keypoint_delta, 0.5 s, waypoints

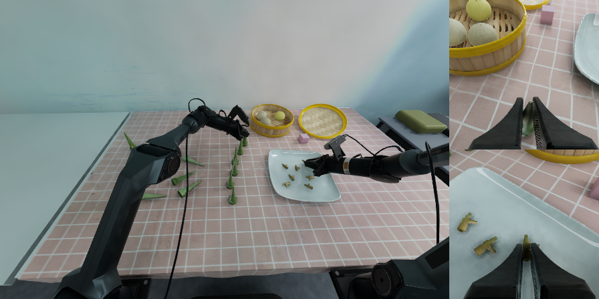R 345 486 389, -44 65 62, 82 1 58, 7. L 94 441 523, 79 57 23, 29 -2 -96, 9. Camera 515, 0 72 69, 100 0 0

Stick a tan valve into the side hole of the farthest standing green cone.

R443465530490492500475490495 L500500500497500509503500491
